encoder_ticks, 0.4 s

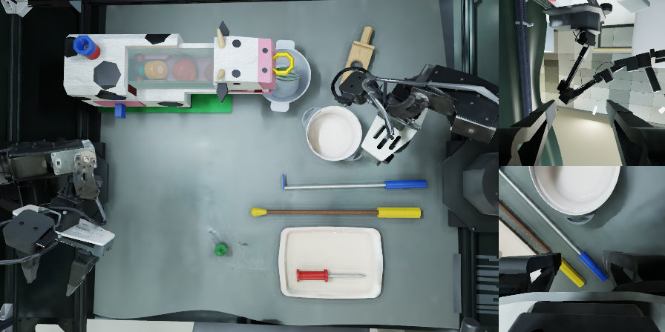R joints -29 -8 32 16 73 7, 69 -215 125, -28 1 -96, 73 -65 -22, 47. L joints 14 -23 54 -64 112 126, -159 355 257, -93 34 -16, -34 -94 -3, 58. Camera 9 3 859, 3 5 -100, 0 -100 -5
1722,1955,2417,2225,2878,2133,47,2204,1784,2661,1323,3324,3485,58

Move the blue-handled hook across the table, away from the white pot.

1847,1873,2504,2146,2832,2080,47,2204,1784,2661,1323,3324,3485,59
